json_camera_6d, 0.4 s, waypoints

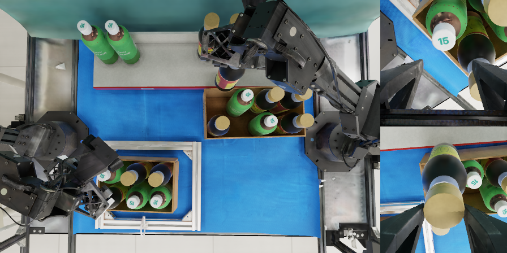R 98 -139 489, 3 -11 99, 100 7 -2, 35. L -235 134 596, 1 6 100, 75 66 -4, 48. Camera 870, -2 -6 -100
{"right": {"position": [0.098, -0.139, 0.489], "rotation": [0.070, -0.991, -0.113, 0.997, 0.074, -0.023], "gripper": 0.035}, "left": {"position": [-0.235, 0.134, 0.596], "rotation": [0.666, -0.745, 0.041, 0.746, 0.664, -0.043], "gripper": 0.048}}

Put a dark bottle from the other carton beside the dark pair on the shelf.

{"right": {"position": [0.156, -0.195, 0.514], "rotation": [0.532, -0.837, -0.130, 0.839, 0.542, -0.059], "gripper": 0.000}, "left": {"position": [-0.239, 0.133, 0.589], "rotation": [0.666, -0.746, 0.029, 0.746, 0.664, -0.057], "gripper": 0.047}}
